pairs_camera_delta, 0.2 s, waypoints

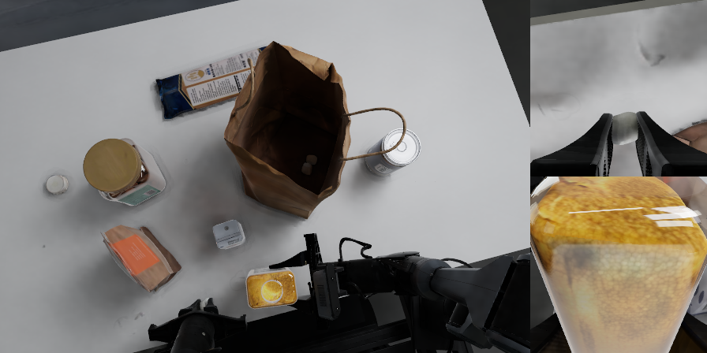R 26 195 682, -92 17 35, -12 -98 17, 53. L -113 245 700, -1 -16 99, -99 10 1, 16. Camera 791, 2 -17 -99

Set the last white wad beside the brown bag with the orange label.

R: position x=-2 y=-1 z=-8 rotation rx=+0.0 ry=-2.0 rz=+0.2 grip=-13 | L: position x=+6 y=-2 z=+6 rotation rx=+1.8 ry=+0.1 rz=+6.6 grip=-16
